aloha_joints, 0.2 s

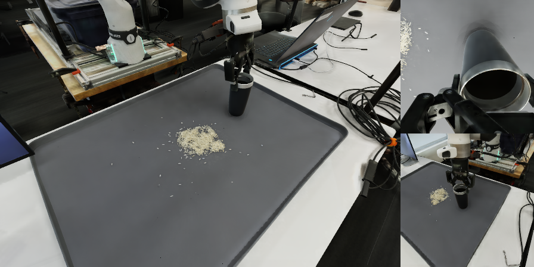R joints 1 18 9 -127 -4 157 3, 590 115 120, 18 6 -98, -20 98 2, 74. Camera 921 -353 463, -52 46 -72, 65 76 2
[0.015, 0.312, 0.165, -2.222, -0.078, 2.736, 0.057, 0.84]

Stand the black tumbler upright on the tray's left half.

[0.033, 0.331, 0.141, -2.196, -0.114, 2.738, 0.091, 0.38]
